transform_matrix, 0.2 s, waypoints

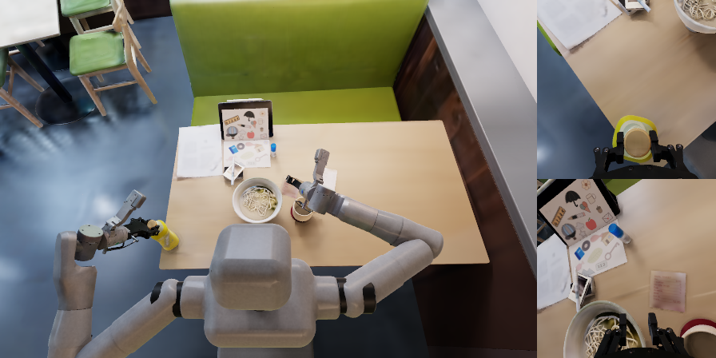R 448 -121 196, 65 26 -72, -17 -87 -46, 27. L 264 387 221, 47 -33 -82, -57 -82 0, 31. Camera -88 -23 1238, 46 0 -89, -1 -100 0
right matrix: 0.743 -0.168 0.648 0.448 -0.420 -0.870 0.256 -0.121 0.521 -0.463 -0.717 0.196; gripper: 0.027
left matrix: 0.672 -0.571 0.472 0.264 -0.467 -0.821 -0.329 0.387 0.575 0.001 -0.818 0.221; gripper: 0.031

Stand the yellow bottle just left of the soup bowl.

right matrix: 0.743 -0.167 0.648 0.448 -0.421 -0.870 0.257 -0.121 0.521 -0.464 -0.717 0.196; gripper: 0.028
left matrix: 0.672 -0.571 0.472 0.265 -0.467 -0.821 -0.329 0.387 0.575 0.001 -0.818 0.222; gripper: 0.000
